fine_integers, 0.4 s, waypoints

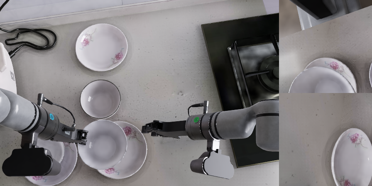R 291 -27 80, 21 62 -75, 23 72 66, 26. L 283 141 139, -8 -32 -94, 24 91 -33, 2. Camera 119 31 938, 31 -5 -95, -16 -99 0
29075,-2706,7987,4389,28040,10507,2604,28282,14128,13858,-3871,-30302,5203,199

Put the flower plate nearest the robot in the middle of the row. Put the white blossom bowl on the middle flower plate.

35070,-1264,7531,6057,27359,10209,2588,28316,11593,8018,-3910,-30276,5265,0
